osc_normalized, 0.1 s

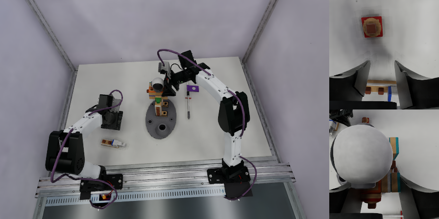R 407 -14 178, 6 85 -52, 100 -9 -4, 63. L 280 259 30, 37 -7 -93, -21 -98 -1, 51. Camera -179 4 974, 50 -2 -86, -6 -100 -1

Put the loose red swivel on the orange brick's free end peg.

[0.000, 0.000, 0.000, 0.000, 0.000, 0.000, 0.54, 0.024, -0.001, 0.010, -0.001, -0.002, 0.004, -0.09]
